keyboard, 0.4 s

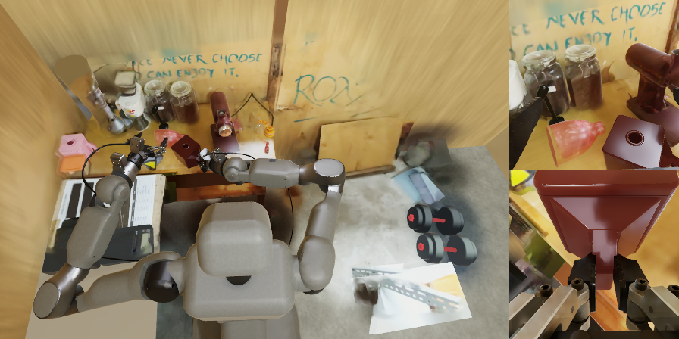R -244 1147 707, -58 64 51, 65 -1 76, 16. L -381 922 689, 22 28 93, 97 0 -23, 100. Camera 1235, 1 87 50, 100 -1 0

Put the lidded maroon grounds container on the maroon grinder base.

R> d34 s20 e15 x16
